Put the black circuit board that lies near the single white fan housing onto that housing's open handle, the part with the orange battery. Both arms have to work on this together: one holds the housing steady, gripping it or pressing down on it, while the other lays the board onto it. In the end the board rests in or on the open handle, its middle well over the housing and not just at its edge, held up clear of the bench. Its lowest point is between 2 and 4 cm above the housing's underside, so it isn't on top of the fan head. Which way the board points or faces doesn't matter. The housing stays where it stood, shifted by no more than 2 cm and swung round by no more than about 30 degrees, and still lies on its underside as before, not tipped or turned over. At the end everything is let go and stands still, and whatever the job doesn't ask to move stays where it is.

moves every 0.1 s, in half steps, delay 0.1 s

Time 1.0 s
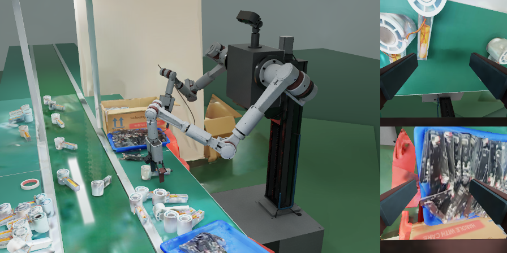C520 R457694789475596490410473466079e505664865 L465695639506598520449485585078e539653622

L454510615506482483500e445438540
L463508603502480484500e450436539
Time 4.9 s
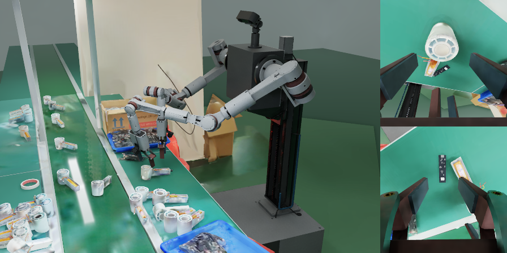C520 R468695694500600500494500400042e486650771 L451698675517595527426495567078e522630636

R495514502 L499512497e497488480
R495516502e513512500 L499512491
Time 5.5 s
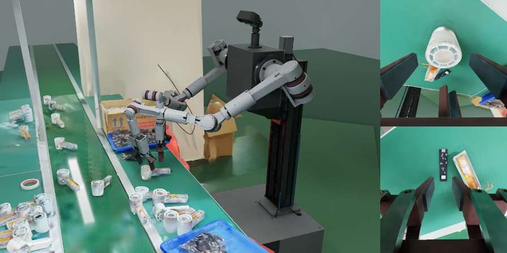C520 R466700695500600500494500400029e488653772 L451702674517595527426495567078e522629633

R499516504 L500506500e495486485
R499514502 L500506494
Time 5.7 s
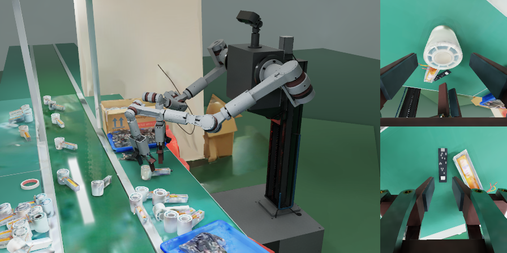C520 R465703695500600499494499400029e488654772 L451704675518595527426494567078e521629632

R500518500 L499506497
R500520500 L500506500
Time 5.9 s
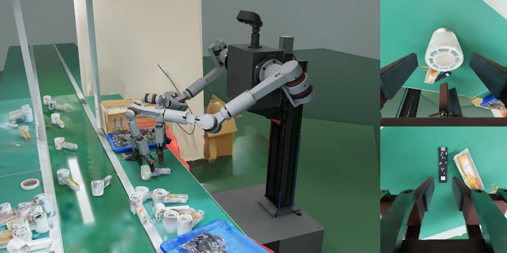C520 R465704695500600499494499400029e489654773 L451704674517595527426495567078e521628632

R500512500 L500504500
R502512501 L500504500e496488492
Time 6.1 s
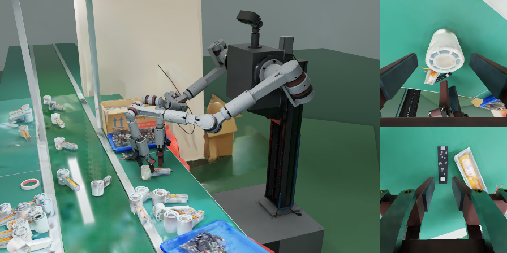C520 R465706695500600499494499400029e489655773 L451704674517595527426495567078e521628631

R500514500e513512500 L500504500e495486490
R500514500e513510500 L499504496
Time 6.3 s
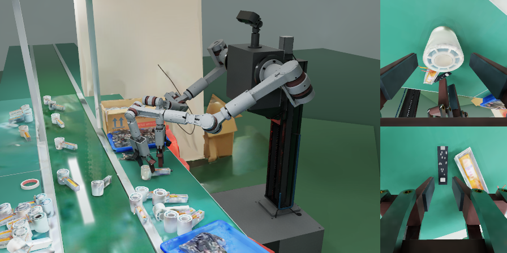C520 R465707695500600500494500400029e490656773 L451705675518595527426494568078e521627631

R502512501 L501504498
R502510501 L500504500
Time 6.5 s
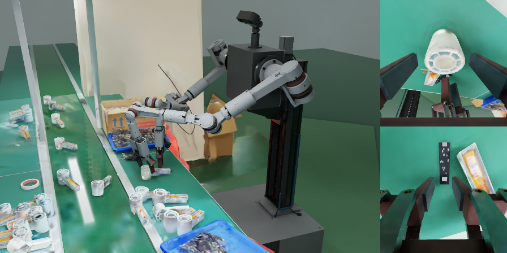C520 R465709695500600500493500400029e491656773 L451705674518595527426495567078e521627630

R500510500
R500506500
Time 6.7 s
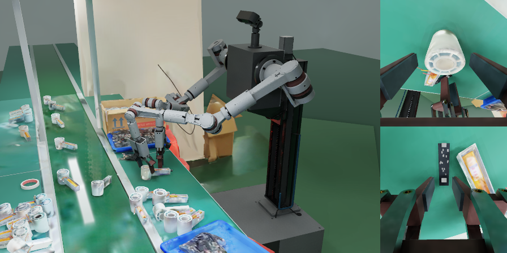C520 R465710695500600500493500400029e491657773 L451706674517595527426495567078e521627630

R500506500 L500502500500500500472
R500508500 L499502502500500500472e496486492
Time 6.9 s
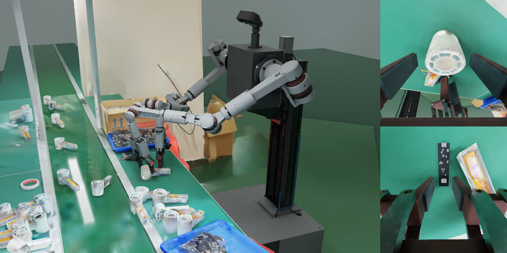C520 R465710695500600500493500400029e491657774 L451706674517595527426495567074e521627630

R500508500 L499500502500500500480e495486492
R502506501 L500500494
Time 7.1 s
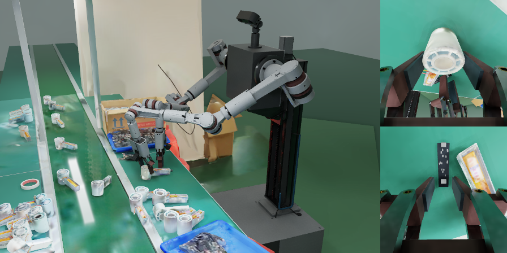C520 R465711695500600500493500400029e491657774 L451706675518595527426495567054e521626630

R502506501
R500506500
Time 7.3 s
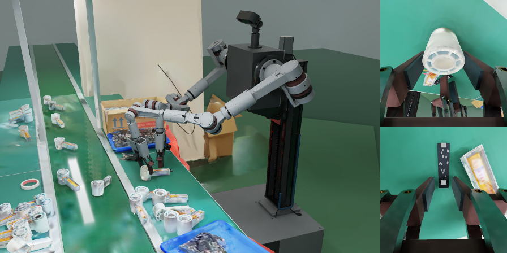C520 R465712695500600500493500400029e492657774 L451706674517595526426495567054e521626629

R500504500 L499500502500500500506
R500504500
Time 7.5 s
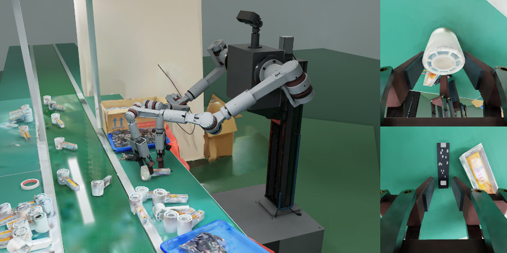C520 R465712695500600499494500400029e492658774 L451706674518595526426495567054e521626629

R500504500
R500506500
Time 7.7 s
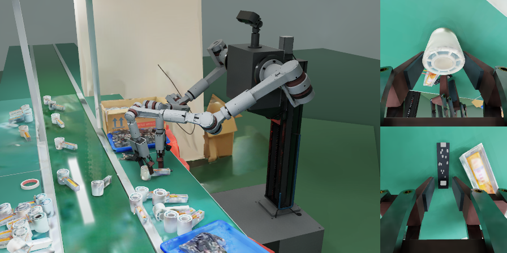C520 R465713695500600499494500400029e492658774 L451706674518595526426495568054e521626629

R500506500 L500502500
R502504501
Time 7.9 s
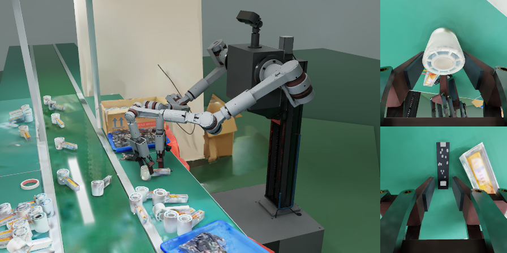C520 R465713695500600499494499400029e492658774 L451706674517595526426495568054e521625629

R500504500
R500506500
